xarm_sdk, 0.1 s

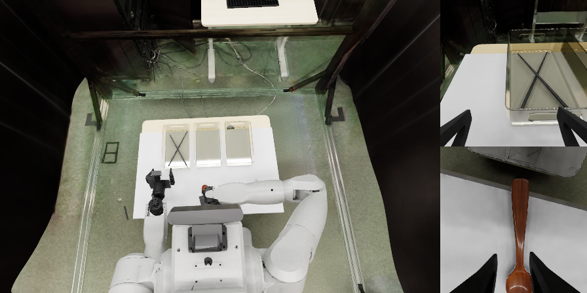R 287 0 45, 1 0 -100, -24 97 0, 33. L 455 246 116, 94 -1 -35, -2 -100 -1, 89. Camera 79 -29 1333, 38 -3 -93, -5 -100 1
right.set_servo_cartesian([287.1, 0.1, 45.0, -179.7, 0.5, -166.2])
right.set_gripper_position(315)
left.set_servo_cartesian([454.9, 245.8, 115.6, -178.5, -69.3, -2.4])
left.set_gripper_position(842)

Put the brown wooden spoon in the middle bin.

right.set_servo_cartesian([283.3, 5.9, 20.4, -180.3, 0.3, -164.9])
right.set_gripper_position(326)
left.set_servo_cartesian([454.9, 245.8, 115.8, -178.5, -69.2, -2.4])
